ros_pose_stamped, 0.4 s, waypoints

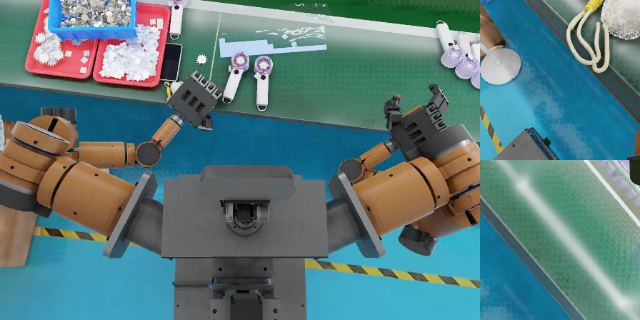R 345 -558 140, 79 -1 -61, -1 100 -3, 91, tips -95 -65 156, -133 -160 151, -109 -180 149, -37 -91 43, -19 -109 35. L 378 128 8, 16 8 -98, 99 -5 16, 41, tips -93 73 149, -106 126 144, -71 131 147, -37 90 43, -18 109 35. Camera -154 20 1358, 23 -1 -97, 0 -100 1
right_pose: {position: {x: 0.3446, y: -0.5584, z: 0.1398}, orientation: {x: -0.011, y: 0.898, z: -0.011, w: 0.440}}
right_gripper: {position: 0.0914}
right_thumb: {thumb_x: -0.0946, thumb_y: -0.0647, thumb_z: 0.1563}
right_index: {index_x: -0.1331, index_y: -0.1596, index_z: 0.1511}
right_middle: {middle_x: -0.1091, middle_y: -0.1803, middle_z: 0.1489}
right_ring: {ring_x: -0.0374, ring_y: -0.0906, ring_z: 0.0426}
right_little: {little_x: -0.0190, little_y: -0.1092, little_z: 0.0347}
left_pose: {position: {x: 0.3776, y: 0.1283, z: 0.0078}, orientation: {x: 0.718, y: 0.690, z: 0.085, w: 0.029}}
left_gripper: {position: 0.0410}
left_thumb: {thumb_x: -0.0928, thumb_y: 0.0734, thumb_z: 0.1493}
left_index: {index_x: -0.1062, index_y: 0.1256, index_z: 0.1436}
left_middle: {middle_x: -0.0707, middle_y: 0.1310, middle_z: 0.1471}
left_ring: {ring_x: -0.0366, ring_y: 0.0905, ring_z: 0.0431}
left_little: {little_x: -0.0185, little_y: 0.1092, little_z: 0.0350}

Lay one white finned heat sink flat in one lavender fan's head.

right_gripper: {position: 0.0908}
right_index: {index_x: -0.1332, index_y: -0.1595, index_z: 0.1506}
right_middle: {middle_x: -0.1088, middle_y: -0.1798, middle_z: 0.1486}
right_ring: {ring_x: -0.0376, ring_y: -0.0907, ring_z: 0.0423}
right_little: {little_x: -0.0192, little_y: -0.1093, little_z: 0.0343}
left_pose: {position: {x: 0.3779, y: 0.1281, z: 0.0115}, orientation: {x: 0.718, y: 0.690, z: 0.085, w: 0.029}}
left_gripper: {position: 0.0381}
left_thumb: {thumb_x: -0.0927, thumb_y: 0.0745, thumb_z: 0.1483}
left_middle: {middle_x: -0.0710, middle_y: 0.1314, middle_z: 0.1472}
left_ring: {ring_x: -0.0371, ring_y: 0.0907, ring_z: 0.0423}
left_little: {little_x: -0.0187, little_y: 0.1094, little_z: 0.0346}
